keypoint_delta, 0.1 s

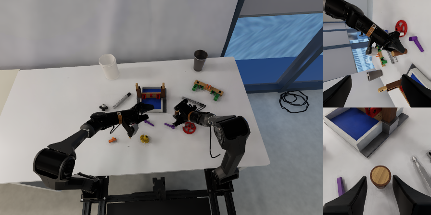R 68 939 483, -48 72 50, 73 2 68, 41. L -82 770 406, 86 36 36, -36 93 -6, 83. Camera 979, -2 87 49, 100 3 0

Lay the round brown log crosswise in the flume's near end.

R495507506496497500504497505 L500500500498504500502496500
